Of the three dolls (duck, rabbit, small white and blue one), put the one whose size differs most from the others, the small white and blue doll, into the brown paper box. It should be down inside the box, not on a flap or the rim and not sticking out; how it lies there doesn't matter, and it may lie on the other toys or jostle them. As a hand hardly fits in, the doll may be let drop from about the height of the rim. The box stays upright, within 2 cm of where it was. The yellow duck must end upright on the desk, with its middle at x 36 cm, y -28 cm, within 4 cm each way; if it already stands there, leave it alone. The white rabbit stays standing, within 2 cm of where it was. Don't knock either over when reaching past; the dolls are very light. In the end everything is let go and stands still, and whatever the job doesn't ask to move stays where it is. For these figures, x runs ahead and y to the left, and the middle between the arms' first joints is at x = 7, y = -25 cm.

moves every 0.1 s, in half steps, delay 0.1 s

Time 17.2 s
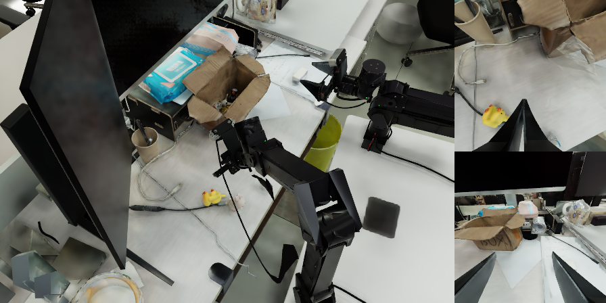C554 R559710480413509549550504587087 L498726411460578548577500564000

L514504488501494502514
L534508483501492502509
L565514473505486504520
L584518466505480506513
L598520459505476506526
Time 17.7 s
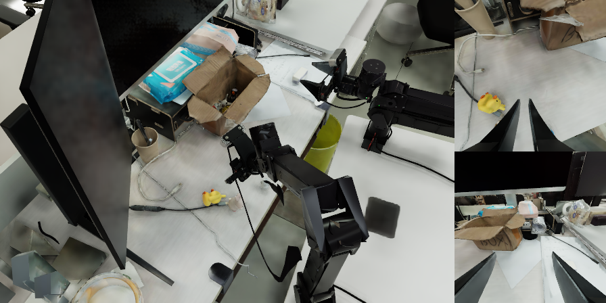C554 R559710480413509549550504587087 L509729405455577546572502569023

L601520455508474507518
L590520456507474505522
L574518460505474506513
L552514469505478504513
L537514472502484504507
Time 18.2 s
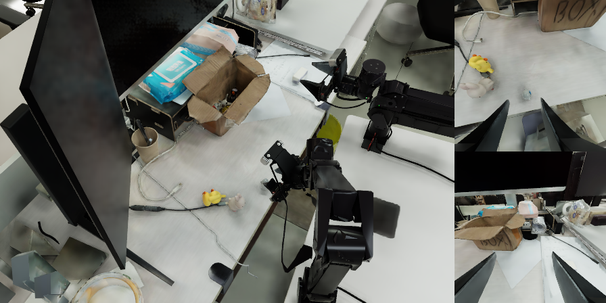C554 R559710480413509549550504587087 L530733397445572542561501579055

L516508483502490504500
L502504490499494503500
L495502494
L495502496
L496502497
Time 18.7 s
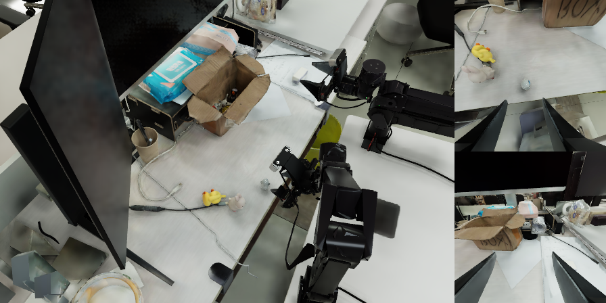C554 R559710480413509549550504587087 L533734395443572540558500582059

L496502497
hold
hold
hold
hold
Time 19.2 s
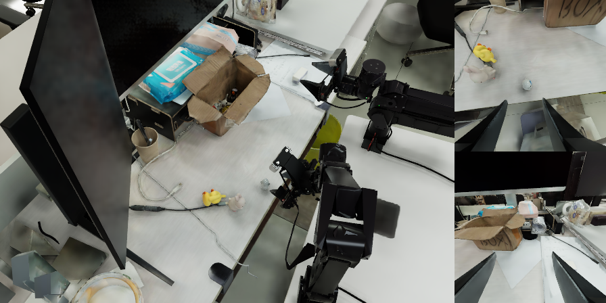C554 R559710480413509549550504587087 L532734395442572539557501582059

hold
L488514508
L479528515499502503500
L468546525
L465556532
L471548531502504499492
L480534526502504499492
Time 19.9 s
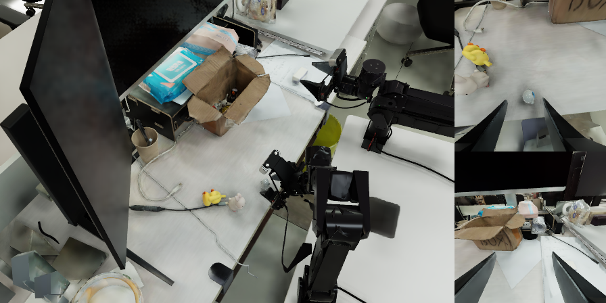C554 R559710480413509549550504587087 L524744399440571537556504583056

L493516517501506497460
L500508509501504497460
L505502504501504497463
L504502503501502497480
L504502503501502497480
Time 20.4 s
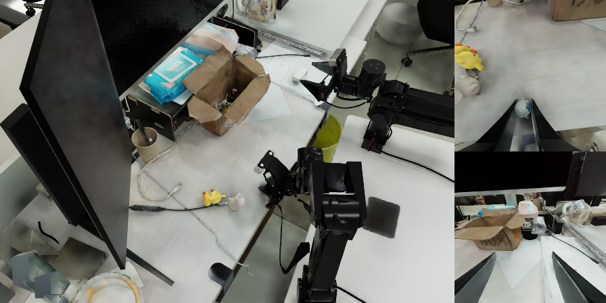C554 R559710480413509549550504587087 L523746401440571538557504582022

L504502503501502497480
L504502503
hold
hold
hold
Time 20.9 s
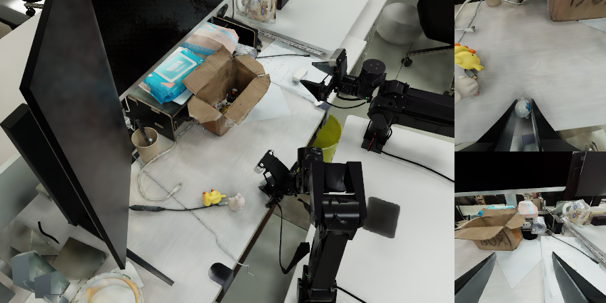C554 R559710480413509549550504587087 L523746401441571539557503582022

L503476501
L503452505
L497406515
L492378524501502502490
L480368544499506503490
L470378560497508504490
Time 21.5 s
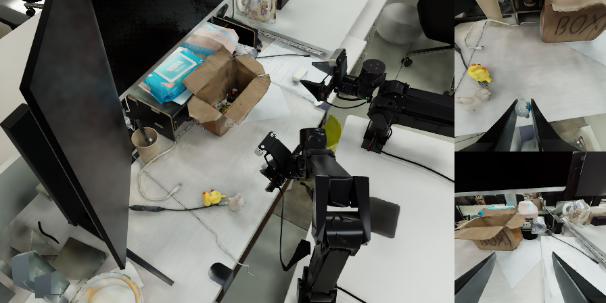C554 R559710480413509549550504587087 L522724408443570542559500580022

L458402584497512504490
L451424602498514505490
L446442615498518505490
L443446621501520506490
L442448624501520506490
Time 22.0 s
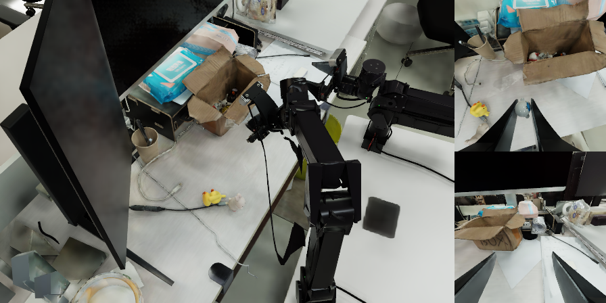C554 R559710480413509549550504587087 L510706434446569549567500574022

L443450626501520506490
L447472619500518504490
L447494612500518504490
L460536588499512503490
L471564566498508501490
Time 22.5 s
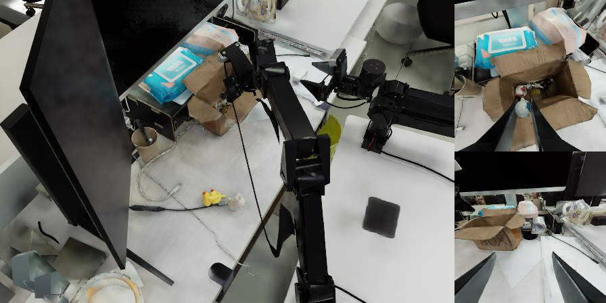C554 R559710480413509549550504587087 L498702460451567557576500565022

L484560544
L489544531
L491510518506500504490
L494494510506498504490
L496490505
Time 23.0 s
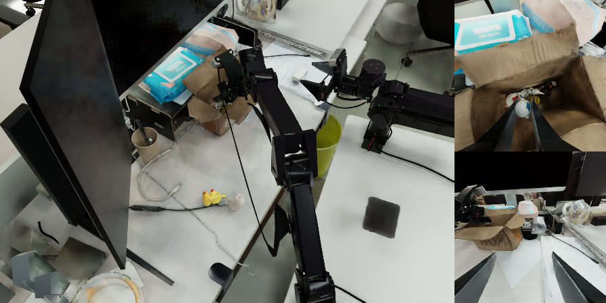C554 R559710480413509549550504587087 L495714467453568557578501563022

L497492504
L496492502
L496492502
L496492502
L498494501
L500496500
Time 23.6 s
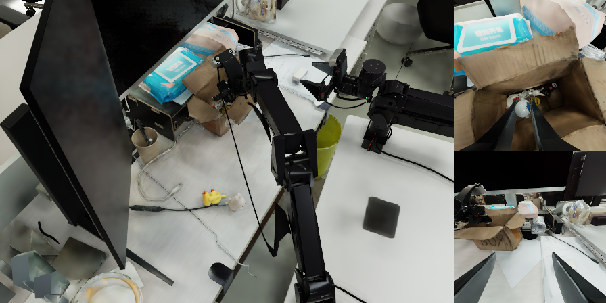C554 R559710480413509549550504587087 L495714468452567557577501563022

hold
hold
hold
hold
L500498500500500500530
L502496499500500500530
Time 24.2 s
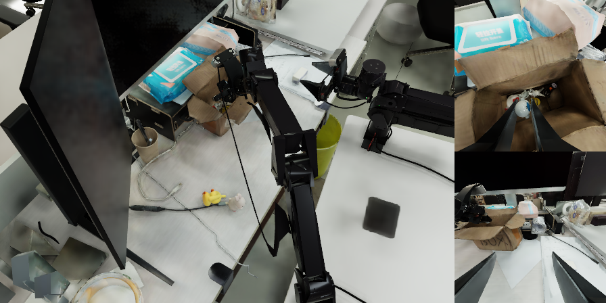C554 R559710480413509549550504587087 L495714468452567557577501563024

L502498499500500500524
L502498499500500500505
hold
hold
hold
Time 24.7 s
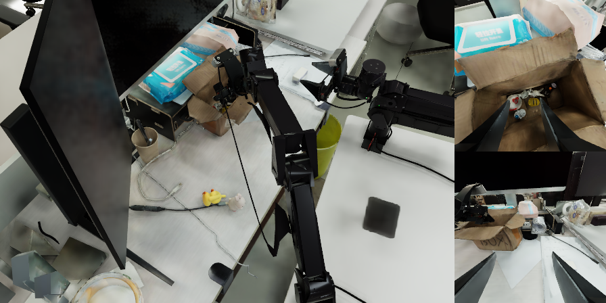C554 R559710480413509549550504587087 L495713468452567557577501563050

hold
hold
hold
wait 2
L505478493497504499500
L512454485497508499500
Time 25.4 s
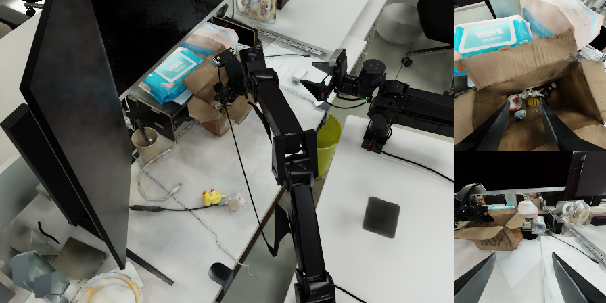C554 R559710480413509549550504587087 L495713467452567557577502563050

L518426460492524502500
L519410441488538504500
L506442416478556505500
L495480402471566506500
L487508396467572506500
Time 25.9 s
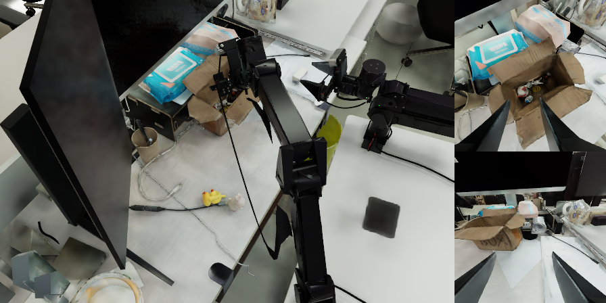C554 R559710480413509549550504587087 L497697451469573561592509537050

L489508400470574507500
L496506401471576506506
L497506398471576506506
L497516398469576505505
L498520400471576504500
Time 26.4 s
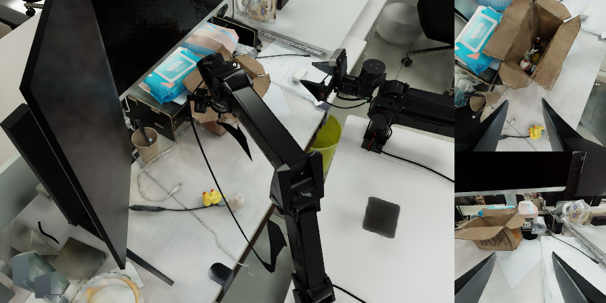C554 R559710480413509549550504587087 L492697427496586551597516483056

L498532404470578502500
L497548407469578500500
L498566413469576500500
L498572418470576499500
L497590428471576501500
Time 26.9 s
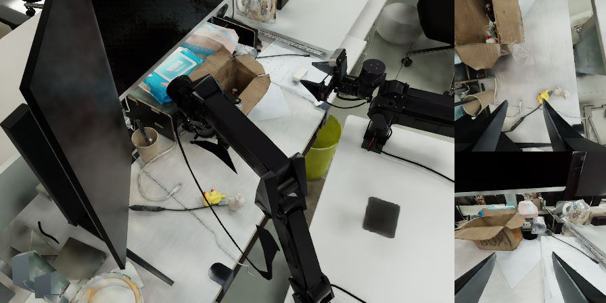C554 R559710480413509549550504587087 L489706406514595527572509431057

L493606429470574499500
L492606441473568500500
L493598447476560501500
L494574462484546499500
L495556473487536497500
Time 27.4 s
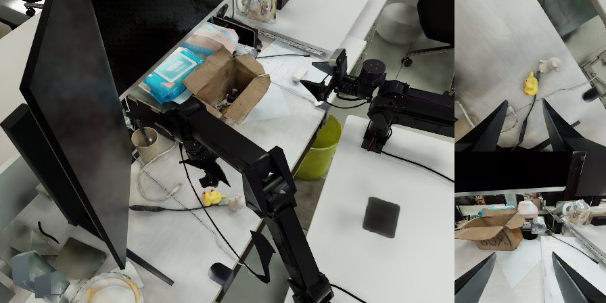C554 R559710480413509549550504587087 L487727392518598499531493405057

L500532487494520496500
L505518493495508496500
L507508496497502495500
L509508495497502495500
L509508495499502494500
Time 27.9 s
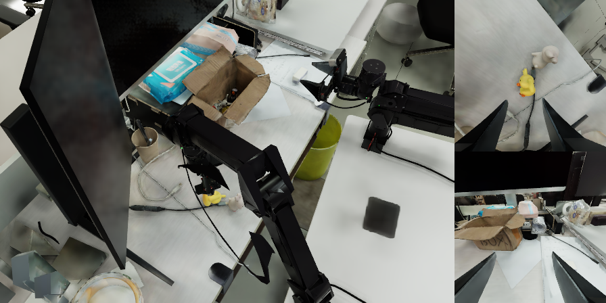C554 R559710480413509549550504587087 L486730391517599495524491403057

L510508497499502494500
L506504499
L506504499
L504502498
hold
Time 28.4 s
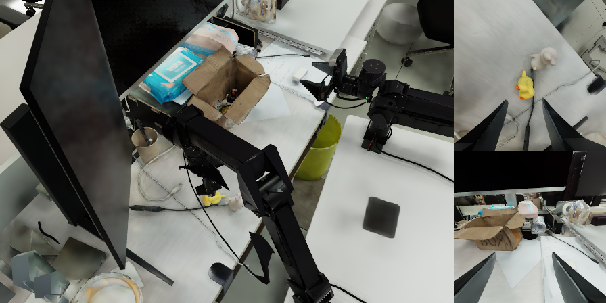C554 R559710480413509549550504587087 L487731391519598495523490403057

hold
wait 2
L505522502
L510546502
L510560506
L509560509503498501500
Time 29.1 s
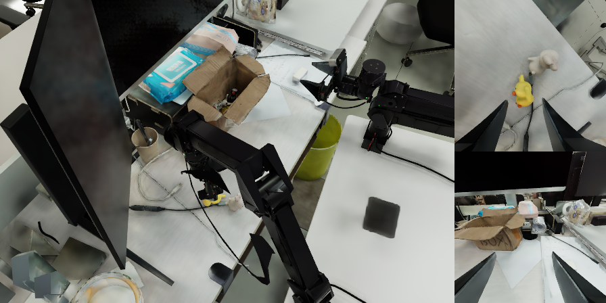C554 R559710480413509549550504587087 L488736390520598493522489403057

L506550508
L505540506
L501522506501498502460
L501510506501498502460
L500502504501498502460
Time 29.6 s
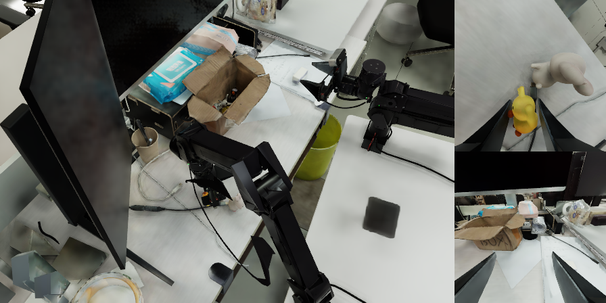C554 R559710480413509549550504587087 L490746390520598494523489403034

L499500503501500502467
L499498503501500502467
L499498503501500502468
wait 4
L499478503
L501456502500498500490
L504420500500496500490
